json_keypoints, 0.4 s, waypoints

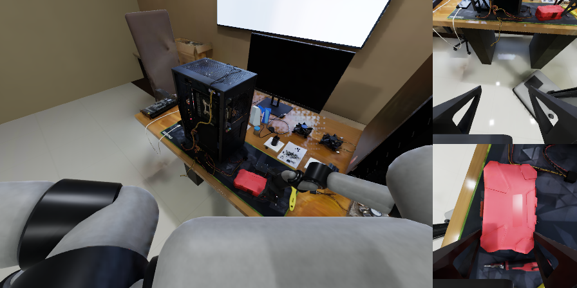R 384 -140 33, 20 43 -88, 91 -42 0, 89. L 200 397 87, 63 -48 -61, -61 -80 0, 89. Base. Camera 62 61 634, 70 0 -72, 0 -100 0
{"right": {"points": [360.1, -192.0, 138.2, 335.1, -117.2, 32.6, 433.9, -163.3, 32.7]}, "left": {"points": [124.7, 454.3, 160.8, 167.3, 353.4, 87.5, 233.3, 440.0, 87.5]}, "base": [0.0, 0.0, 0.000]}

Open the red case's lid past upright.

{"right": {"points": [348.9, -209.5, 134.6, 331.1, -118.8, 40.4, 430.3, -166.3, 40.1]}, "left": {"points": [124.7, 454.3, 160.8, 166.9, 353.1, 87.4, 233.6, 440.5, 87.6]}, "base": [-0.1, 0.1, 0.000]}
